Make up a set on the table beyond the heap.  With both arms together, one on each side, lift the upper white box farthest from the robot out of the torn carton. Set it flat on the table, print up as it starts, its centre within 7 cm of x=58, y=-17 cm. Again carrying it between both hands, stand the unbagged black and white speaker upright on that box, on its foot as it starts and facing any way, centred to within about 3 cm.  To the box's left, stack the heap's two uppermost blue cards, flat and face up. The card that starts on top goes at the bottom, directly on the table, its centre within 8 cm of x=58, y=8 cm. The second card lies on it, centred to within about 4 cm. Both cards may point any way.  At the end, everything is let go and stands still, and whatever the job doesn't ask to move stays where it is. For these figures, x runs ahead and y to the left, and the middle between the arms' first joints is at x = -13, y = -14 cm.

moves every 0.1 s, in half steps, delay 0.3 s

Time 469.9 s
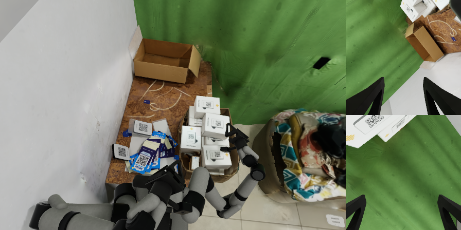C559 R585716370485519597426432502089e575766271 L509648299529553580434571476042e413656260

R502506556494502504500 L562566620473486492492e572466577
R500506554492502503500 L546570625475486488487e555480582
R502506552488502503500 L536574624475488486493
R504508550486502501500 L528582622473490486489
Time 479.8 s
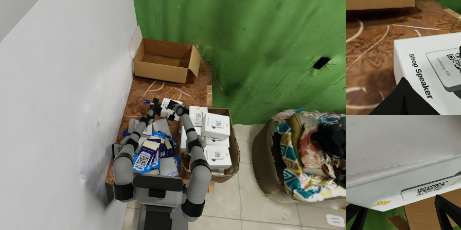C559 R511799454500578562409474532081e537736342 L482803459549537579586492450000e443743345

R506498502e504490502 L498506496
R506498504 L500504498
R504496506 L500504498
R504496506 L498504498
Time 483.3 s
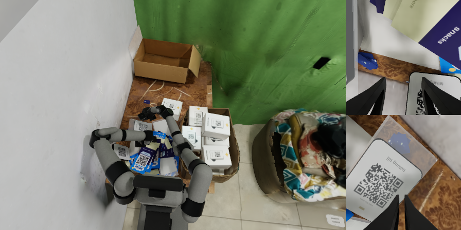C559 R443790410437575481446475581000e519743339 L439799369458590512506516401045e417696335

R418504398454508500500 L439466382480512524500e498462478
R426502401456508499500 L443462388484510523500
R448500422466504501500 L460468421489506519500
R466492445478500502500 L473480442491504513500
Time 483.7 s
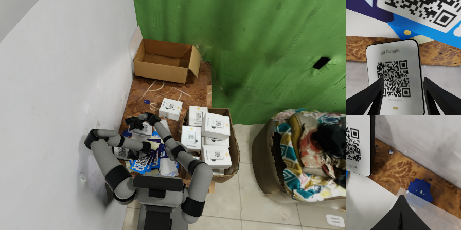C559 R424793390435566463453503588000e513747335 L429795345445584503494500400048e417689332

R484490473488498501500e498490504 L486490471496502506500
R491490487e503486510 L491496483
R500496500 L493498492e504496502
L493498492
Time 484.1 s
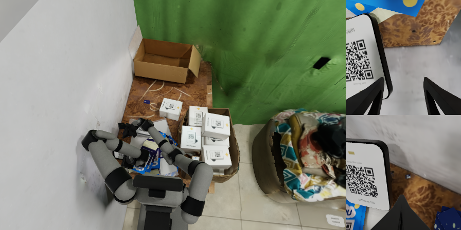C559 R416793378433558453455518587000e510750333 L424790334438579501490494401048e416687330

L496498494
hold
hold
hold
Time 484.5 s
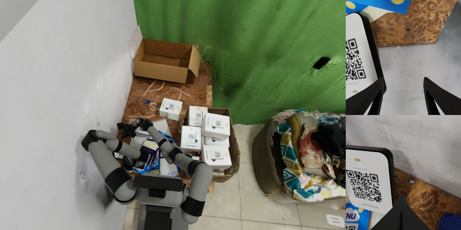C559 R416792378434558453454518587000e510748334 L424790333438578500491493401048e416687329

hold
hold
hold
hold
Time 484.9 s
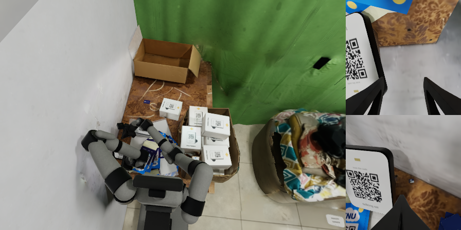C559 R416793378434558453454519587000e510748334 L424790333438578501491493401048e416687329

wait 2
R494504496 L492504501
R489508491 L486510501
R479514484 L476520504
R468516478 L473528508
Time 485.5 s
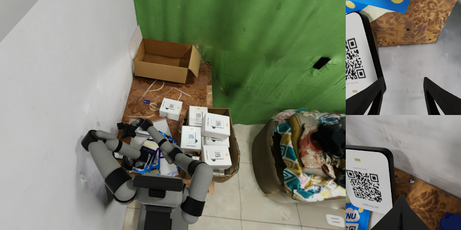C559 R416793378434558453454519587000e509748333 L423790332437578500491493401048e416687329

R466522473e482488499 L470532504
R468524472e484488499 L474534504
R480514473 L480526506
R486500479 L487516513502500500500
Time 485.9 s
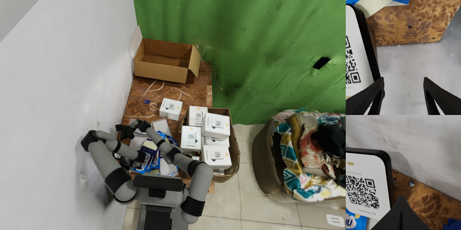C559 R411797375434558453455519587000e507748333 L417794334437578502490494401048e416687329

R495498482 L496506520
R503510484 L502502524504502500500
R507518485496500496500 L504498528506504500500
R503512486e502496502 L505494532508504499500
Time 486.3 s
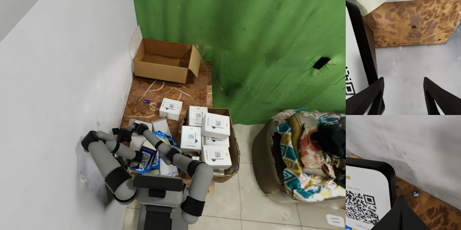C559 R407797370434558453453517587000e506748332 L414798336437577501491495401048e415688329

R499504488498496500500 L503494532508504499500
R503506484496494498500 L503494536510504499500
R503496486496494498500 L503486534510504499500
R501488484496494498500 L503478532510504499500
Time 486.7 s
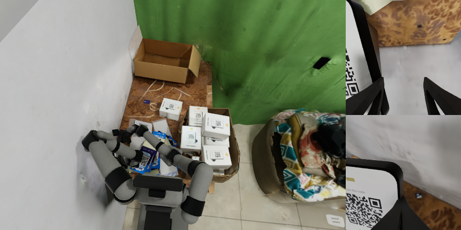C559 R408799369434559453455518587000e507749332 L414798337437577502491495401048e416688330

R499464482496494500500 L503458532512504501500
R496444480496494502500 L502444530512504501500
R496448480496492502500 L500446530510504501500
R498462480496492500500 L498456530510504501500
